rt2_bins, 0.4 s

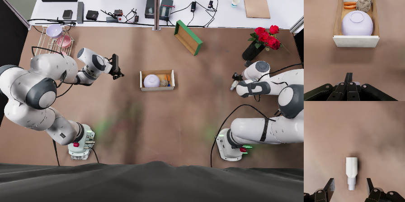R 401 -611 101, 20 -14 -97, -57 -82 0, 61. L 423 253 131, 4 -53 -85, -100 -8 0, 0. Camera -147 4 1219, 32 2 -95, 3 -100 -1

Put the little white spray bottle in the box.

0 134 124 102 128 128 126 75 128 128 128 128 128 128 255
